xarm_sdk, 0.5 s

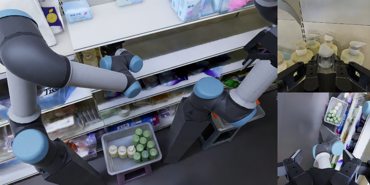R -196 -268 602, 10 -2 -99, 96 27 9, 85. L 474 -19 165, 90 34 -28, 35 -94 0, 28. Camera -327 66 939, 49 -17 -85, -34 -94 0
right.set_servo_cartesian([-195.6, -267.8, 601.8, 174.7, 2.8, 105.3])
right.set_gripper_position(850)
left.set_servo_cartesian([473.6, -18.9, 164.5, -179.1, -73.5, 19.8])
left.set_gripper_position(281)

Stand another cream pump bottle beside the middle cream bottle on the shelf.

right.set_servo_cartesian([-195.6, -267.7, 602.0, 174.8, 2.8, 105.3])
left.set_servo_cartesian([496.4, -6.8, 164.5, -178.7, -73.4, 21.4])
left.set_gripper_position(3)
